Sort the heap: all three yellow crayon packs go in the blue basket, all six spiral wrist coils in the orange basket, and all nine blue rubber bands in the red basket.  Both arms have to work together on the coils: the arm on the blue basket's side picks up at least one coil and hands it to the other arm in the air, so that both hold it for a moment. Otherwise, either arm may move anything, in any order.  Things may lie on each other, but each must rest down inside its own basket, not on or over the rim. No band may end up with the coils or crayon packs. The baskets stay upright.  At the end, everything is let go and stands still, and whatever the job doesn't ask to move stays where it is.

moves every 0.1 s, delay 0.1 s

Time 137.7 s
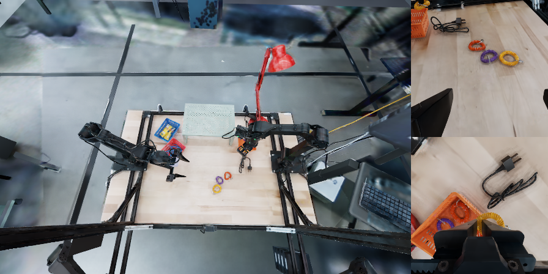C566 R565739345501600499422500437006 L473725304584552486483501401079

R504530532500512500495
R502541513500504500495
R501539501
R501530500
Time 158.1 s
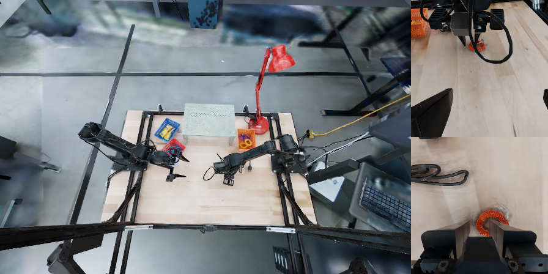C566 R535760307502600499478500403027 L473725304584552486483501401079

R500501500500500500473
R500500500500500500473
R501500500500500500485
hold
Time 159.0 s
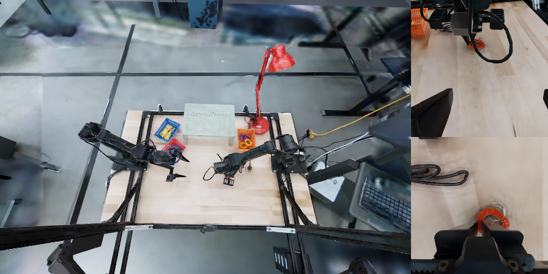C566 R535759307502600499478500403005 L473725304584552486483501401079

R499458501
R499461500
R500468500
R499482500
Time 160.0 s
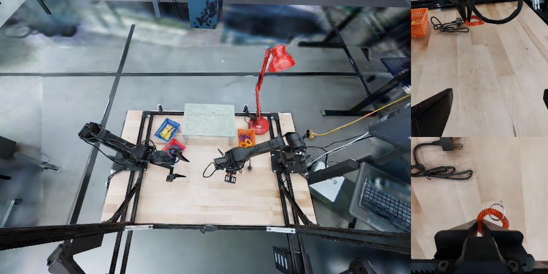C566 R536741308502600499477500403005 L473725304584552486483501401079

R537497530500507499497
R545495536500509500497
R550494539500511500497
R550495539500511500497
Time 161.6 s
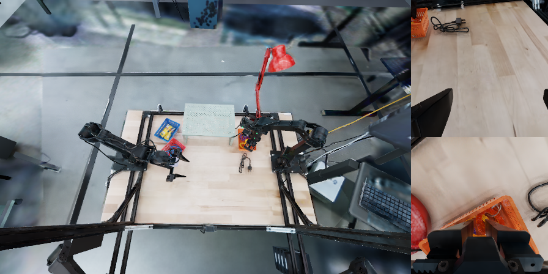C566 R573752353502600499445500416018 L473725304584552486483501401079

hold
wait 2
R500485500
R501471499
R498463490502495503540
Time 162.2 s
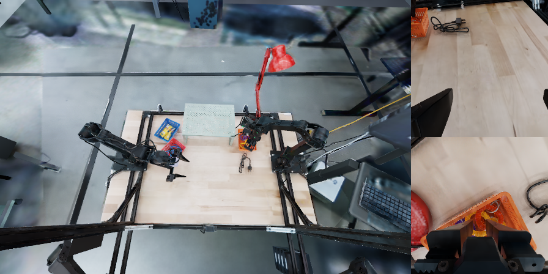C566 R573746353501600499445500416018 L473725304584552486483501401079

R496463482503491506540
R490464470505484514540
R487466460506479519530
R487469455507476520518
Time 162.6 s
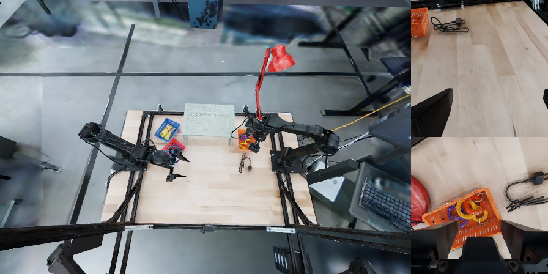C566 R569732343484599504464498407073 L473725304584552486483501401079

R487470456507477519507
R490476465505482515500
R492481473504486512500
R497491487502493506500
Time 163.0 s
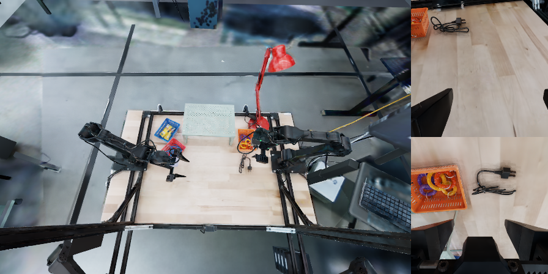C566 R565722328461592504490500400079 L473725304584552486483501401079

R499497496
hold
hold
hold
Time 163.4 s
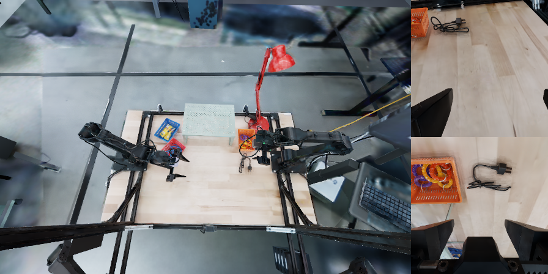C566 R564721327459591504492501400079 L473725304584552486483501401079

hold
hold
hold
hold
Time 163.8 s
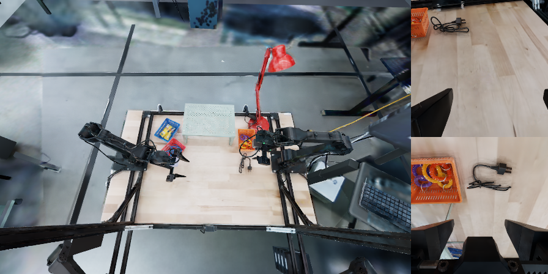C566 R564721327459591504492501400079 L473725304584552486483501401079

hold
hold
hold
hold
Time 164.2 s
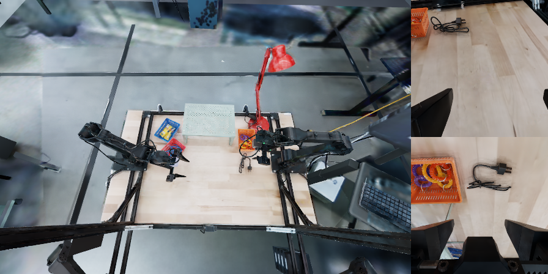C566 R564721327459591504492501400079 L473725304584552486483501401079

hold
hold
hold
hold
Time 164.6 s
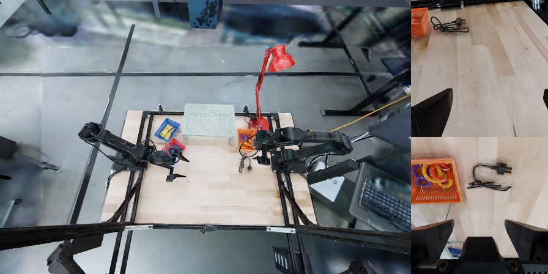C566 R564721327459591504492501400079 L473725304584552486483501401079

done
